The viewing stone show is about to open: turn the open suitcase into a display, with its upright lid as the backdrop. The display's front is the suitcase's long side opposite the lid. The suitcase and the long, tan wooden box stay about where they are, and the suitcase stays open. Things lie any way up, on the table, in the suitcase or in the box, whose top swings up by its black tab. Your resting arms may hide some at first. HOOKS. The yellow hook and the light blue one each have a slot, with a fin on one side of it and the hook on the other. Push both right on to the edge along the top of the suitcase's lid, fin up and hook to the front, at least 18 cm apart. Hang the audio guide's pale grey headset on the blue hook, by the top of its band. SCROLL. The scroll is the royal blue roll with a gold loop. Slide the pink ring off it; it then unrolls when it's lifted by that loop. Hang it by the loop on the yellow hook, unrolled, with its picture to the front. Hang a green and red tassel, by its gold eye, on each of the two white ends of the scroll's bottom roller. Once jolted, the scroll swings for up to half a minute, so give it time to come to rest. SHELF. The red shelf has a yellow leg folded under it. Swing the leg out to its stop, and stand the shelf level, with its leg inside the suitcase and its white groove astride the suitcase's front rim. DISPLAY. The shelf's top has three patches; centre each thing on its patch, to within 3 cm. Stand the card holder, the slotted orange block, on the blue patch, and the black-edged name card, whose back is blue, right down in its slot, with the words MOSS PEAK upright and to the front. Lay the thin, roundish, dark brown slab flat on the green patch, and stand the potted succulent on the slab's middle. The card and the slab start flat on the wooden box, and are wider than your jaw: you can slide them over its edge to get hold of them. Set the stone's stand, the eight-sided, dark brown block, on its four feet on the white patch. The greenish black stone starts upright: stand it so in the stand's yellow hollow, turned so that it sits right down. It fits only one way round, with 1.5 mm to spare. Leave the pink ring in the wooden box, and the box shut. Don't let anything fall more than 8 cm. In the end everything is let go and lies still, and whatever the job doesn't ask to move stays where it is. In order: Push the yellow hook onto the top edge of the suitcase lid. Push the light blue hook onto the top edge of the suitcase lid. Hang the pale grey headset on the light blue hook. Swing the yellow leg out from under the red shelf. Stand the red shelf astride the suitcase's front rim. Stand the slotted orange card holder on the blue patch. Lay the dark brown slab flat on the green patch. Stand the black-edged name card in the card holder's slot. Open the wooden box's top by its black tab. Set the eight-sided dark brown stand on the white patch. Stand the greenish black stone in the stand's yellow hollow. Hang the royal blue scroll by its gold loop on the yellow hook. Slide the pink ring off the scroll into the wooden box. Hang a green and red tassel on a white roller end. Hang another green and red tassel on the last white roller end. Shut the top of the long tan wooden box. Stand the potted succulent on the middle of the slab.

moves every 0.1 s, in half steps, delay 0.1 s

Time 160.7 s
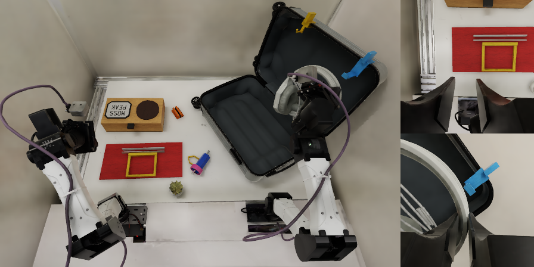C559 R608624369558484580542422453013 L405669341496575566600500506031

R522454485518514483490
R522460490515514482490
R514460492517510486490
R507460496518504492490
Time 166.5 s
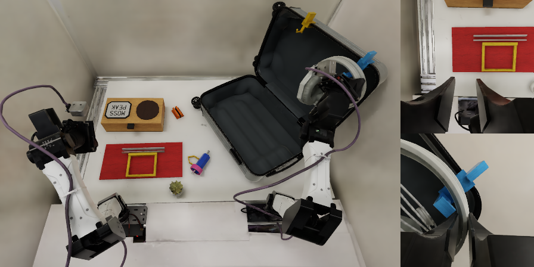C559 R627621376562471573529422444013 L405669341496575566600500506031

R497524499
R496524500
R497522499
R499510498
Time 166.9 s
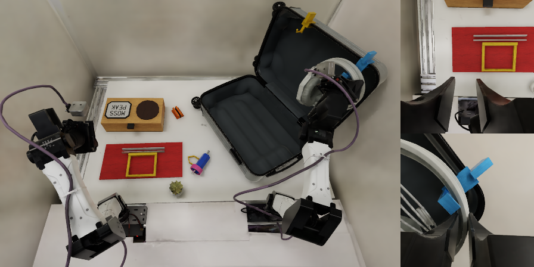C559 R627623375563471572528422445013 L405669341496575566600500506031

R498508501
R499508503
R499508503
R499508503
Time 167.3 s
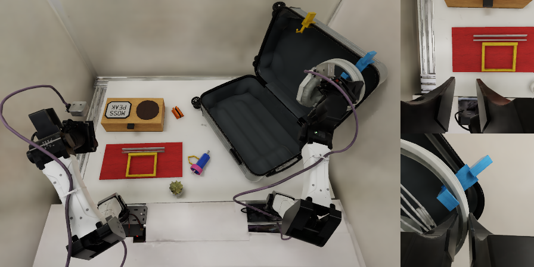C559 R627623375563471572528422445013 L405669341496575566600500506031

R499506503
R498506505
R498506505
R499506503
R499506503
R499506503
R499506503
R499506503
R499506503
R499506503
R499506503
R499504503
R499504503
R501504502
R501504502
R501504502500500500529
R501504502500502500529
R501504502500500500527
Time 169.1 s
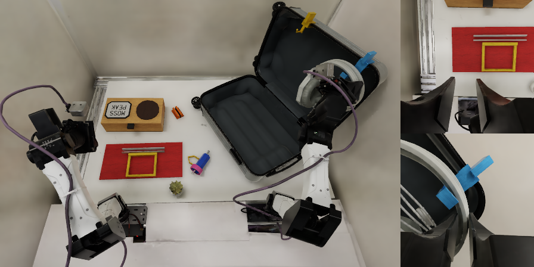C559 R626624375563471573528421445039 L405669341496575566600500506031

R501504502
R504502500
R504502500
hold
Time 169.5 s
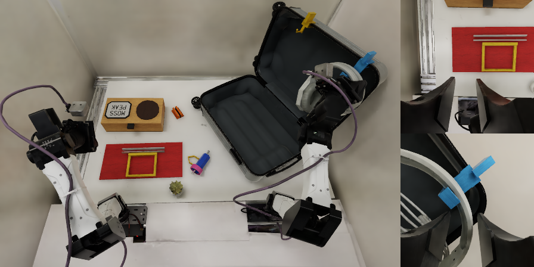C559 R626624375562472573528421445041 L405669341496575566600500506031

R497504490
R487508482
R474514466
R463510454
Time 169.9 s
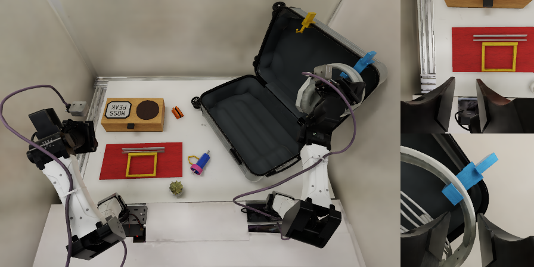C559 R625626374562472573528421446041 L405669341496575566600500506031

R470504464
R476506465
R482514471496506500500
R481522474492504502500
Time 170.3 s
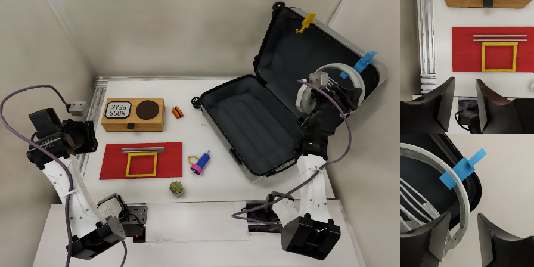C559 R620626368562469573529423443041 L405669341496575566600500506031

R486516480494504501500
R491514480494504501500
R492520486491504500500
R488522491489502501500
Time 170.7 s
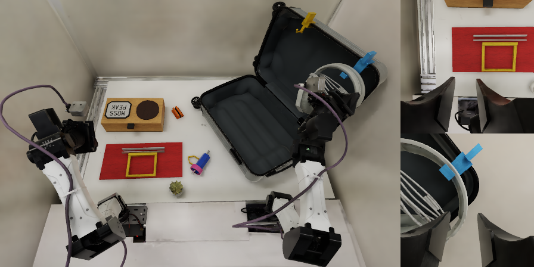C559 R618626364562469572529424442041 L405669341496575566600500506031

R489520488491502500500
R489518488491502500500
R489520488490502499500
R491518492490502499500
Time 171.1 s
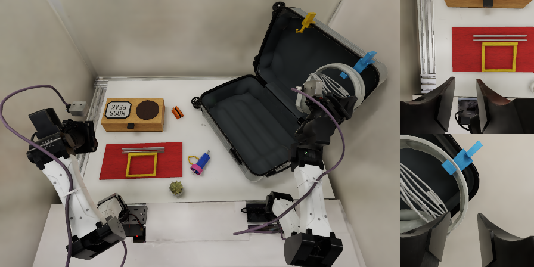C559 R615627362562468572529424441041 L405669341496575566600500506031

R495518496488502500500
R498516501488502500500
R500516504488502500500
R498514505490502499500
